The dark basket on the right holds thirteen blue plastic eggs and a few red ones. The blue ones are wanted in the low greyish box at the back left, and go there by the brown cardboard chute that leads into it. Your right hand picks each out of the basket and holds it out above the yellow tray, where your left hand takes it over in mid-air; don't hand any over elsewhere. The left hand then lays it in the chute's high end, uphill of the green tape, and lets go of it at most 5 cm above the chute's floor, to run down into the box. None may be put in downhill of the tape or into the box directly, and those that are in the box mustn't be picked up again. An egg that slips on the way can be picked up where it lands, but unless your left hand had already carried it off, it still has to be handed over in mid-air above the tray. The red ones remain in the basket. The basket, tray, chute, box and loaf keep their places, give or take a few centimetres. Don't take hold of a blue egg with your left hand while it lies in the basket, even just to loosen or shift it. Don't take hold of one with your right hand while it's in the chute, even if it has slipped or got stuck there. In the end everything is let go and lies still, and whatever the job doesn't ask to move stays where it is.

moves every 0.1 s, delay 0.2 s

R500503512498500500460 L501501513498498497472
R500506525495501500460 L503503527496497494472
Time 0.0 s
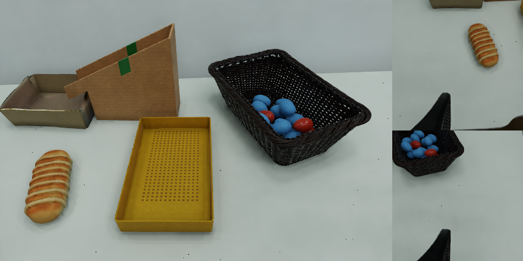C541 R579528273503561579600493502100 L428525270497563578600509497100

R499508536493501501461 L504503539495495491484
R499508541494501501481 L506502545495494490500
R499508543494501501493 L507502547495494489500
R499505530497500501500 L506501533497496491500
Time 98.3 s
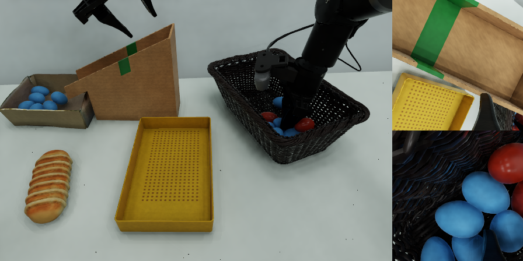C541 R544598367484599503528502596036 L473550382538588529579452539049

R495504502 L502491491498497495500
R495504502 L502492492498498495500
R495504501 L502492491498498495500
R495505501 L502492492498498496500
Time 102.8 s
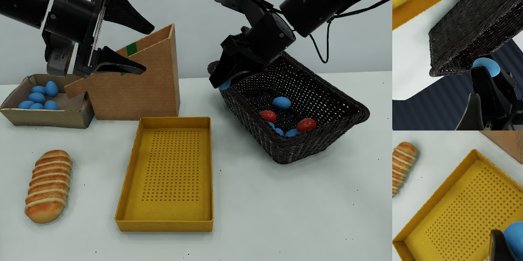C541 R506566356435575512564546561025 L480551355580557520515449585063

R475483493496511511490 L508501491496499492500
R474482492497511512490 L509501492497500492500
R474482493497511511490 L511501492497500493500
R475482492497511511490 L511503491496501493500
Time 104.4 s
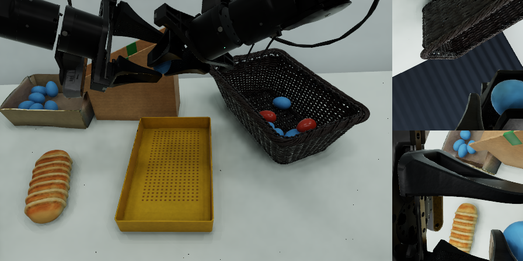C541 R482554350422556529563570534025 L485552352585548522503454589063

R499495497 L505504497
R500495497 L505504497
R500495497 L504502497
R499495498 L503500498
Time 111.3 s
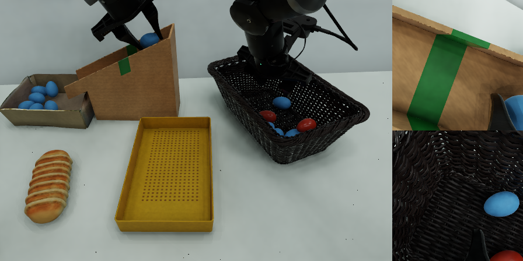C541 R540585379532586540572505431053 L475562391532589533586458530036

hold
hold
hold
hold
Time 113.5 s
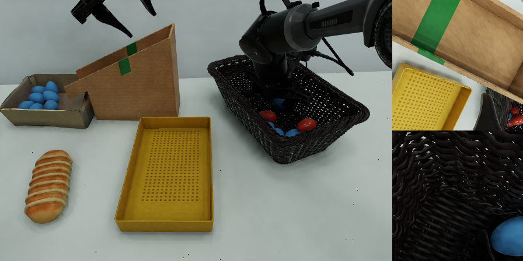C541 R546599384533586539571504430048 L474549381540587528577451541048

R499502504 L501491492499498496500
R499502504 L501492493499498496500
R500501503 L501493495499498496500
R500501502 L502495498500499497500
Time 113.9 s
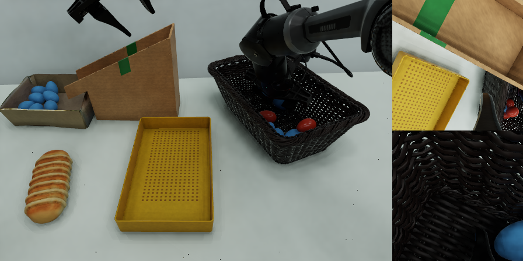C541 R546601385533586539572504430048 L474547377542587527575450543048

L502496499
L502496499
L501496499
L501496500
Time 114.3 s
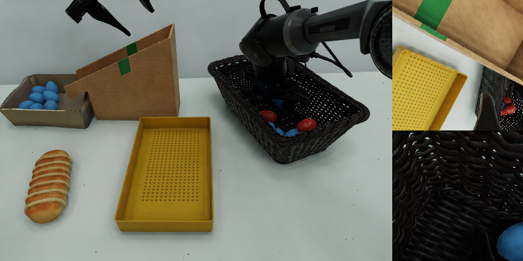C541 R546601386533586539572504431048 L474547376543586527574449544048

L501496500
L501498500
hold
hold
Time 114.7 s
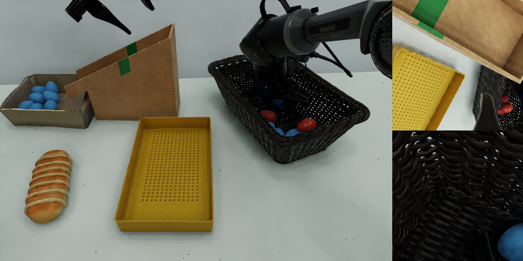C541 R546601386532586540572505431048 L474546376544585527573448545048

hold
R500500500500501500492 L501501496498498497516
R500500500500501500492 L501502491495496494516
R500500500500500500485 L502503489493495491509
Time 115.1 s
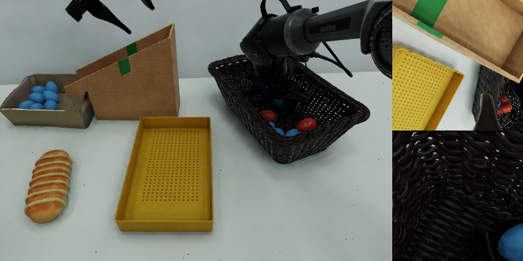C541 R546601386532586540572505431048 L474545376544585527573448545048

R499499499500500500485 L502502488493494490500
R496492496500500500485 L502502488493494490500
R494486492500500500485 L503502488493494489500
R489472488501497502492 L503502488493495489500
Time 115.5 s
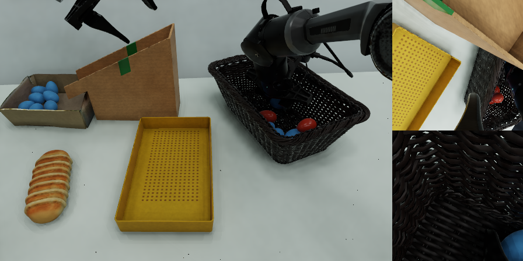C541 R546601386532586540572505431034 L475547372551583524565445553064

R486460488502493505492 L503502489493495490500
R486466494503493505492 L502501493496497493500
R480467494505489507490 L502501492496497493500
R475468490505485509490 L503501491495497492500
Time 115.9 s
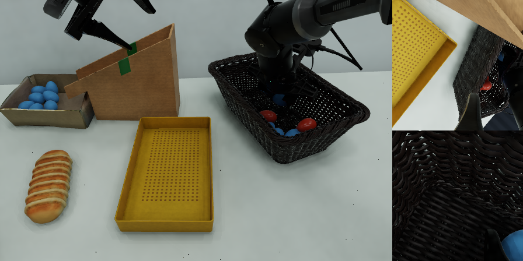C541 R546594382530587540574505433033 L475547368558578521554443562064

R479476490504487508490 L502501493496498494500
R473474490504486509490 L502501492496497493500
R469473486505484510490 L503502490495497492500
R474479488504487508490 L502501492496498494500
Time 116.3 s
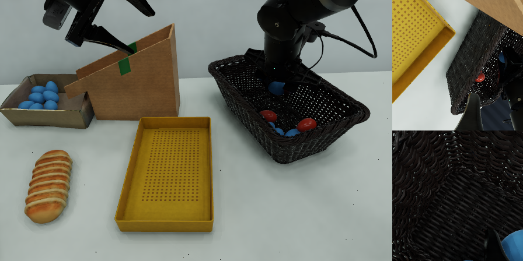C541 R541587380519587545580513441033 L476548366563575520548442566064

R469477487505485510490 L503502492495497493500
R466476485505483511490 L503502490495497492500
R472481488504487508490 L503501492496497494500
R468479487505486509490 L503501492496497493500
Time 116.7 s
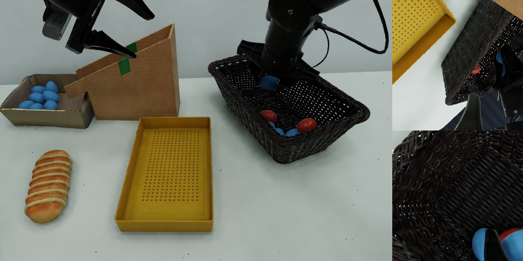C541 R533580376502587550586524456033 L477549363568571519540443571064

R465479484505484510490 L503501491495497492500
R471482486504486508490 L502501492496498494500
R468480486505486510490 L503502491495498493500
R466478484506484510490 L504502489494497492500
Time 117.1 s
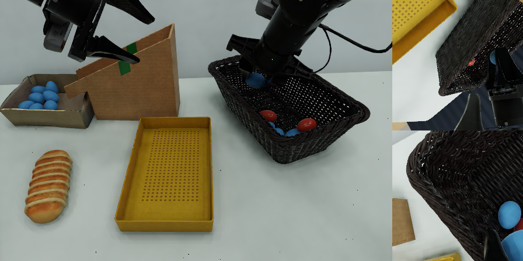C541 R524576371485585551589534470033 L478549360572566519532443576064

R472482487506487508490 L504501491496498493500
R469480486506486509490 L505501490495498492500
R467479484506485510490 L506501489495498491500
R473482487505487508490 L504501491496498493500
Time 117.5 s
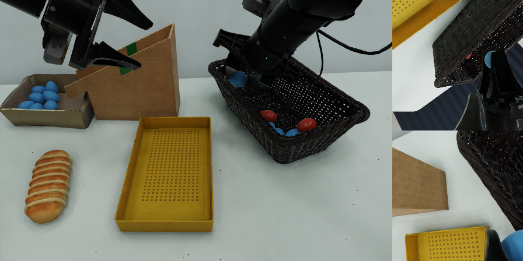C541 R515572366469581550589544484033 L478550358576562519524446580064

R469480485505486509490 L505501490495498492500
R466479481505484510490 L506501489494498491500
R472484483504486508490 L506500491496499493500
R469482482504485509490 L508501490495499492500
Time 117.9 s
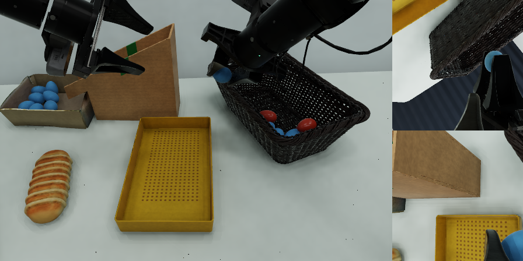C541 R507567363454575548585553499033 L479551356579558520516448584064

R465480479504483510490 L509501490494498490500
R471483482504486508490 L508501491495499492500
R470481482503486509490 L509501491496500493500
R472481483503487509490 L510502492497501494500
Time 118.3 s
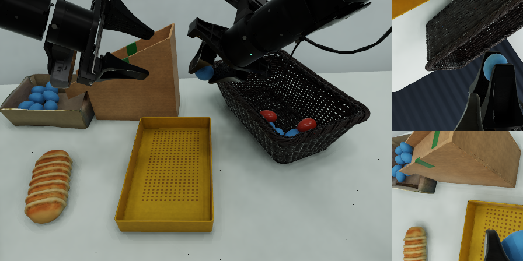C541 R498563358441568543579560513033 L481552354582553522508452587064

R472481483503487509490 L511503492497501494500
R478484487503490507490 L510503492497502495500
R480485490503492505490 L510504493498503496500
R482486491502493505490 L509504493498503497500
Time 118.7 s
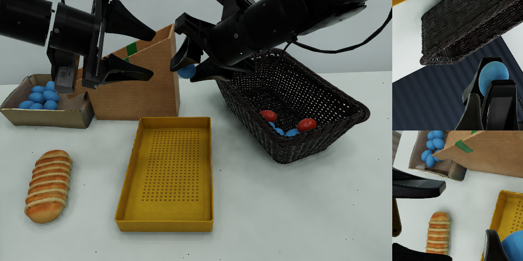C541 R491559354431562537571566524033 L482552353584549523503453588064

R482486491502494504490 L509504493498503498500
R483487491501494504490 L509504493498503498500
R485488492501495504490 L509505494498503498500
R486489493501495504490 L508505495498503498500
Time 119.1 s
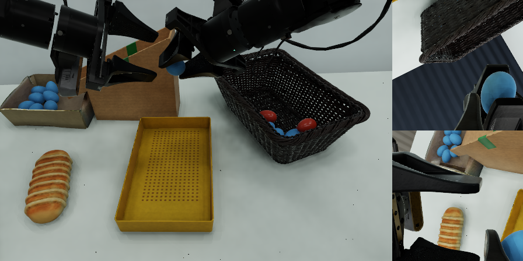C541 R488557352427559534568568529033 L483552353584548523502454589064

R487490493501495504490 L508505495499503498500
R486490493501495503490 L507504495499503498500
R488491493501496503490 L507503495499503498500
R490494494501497502490 L506503495499502499500
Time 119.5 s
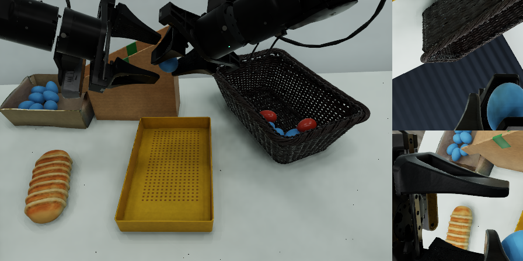C541 R485554351424557532565569531033 L484553353585548522503454589064

R492496495500497502490 L506503495499502499500
R493496495500497502490 L506503495499502499500
R494496496 L505503496
R494496496 L504503496
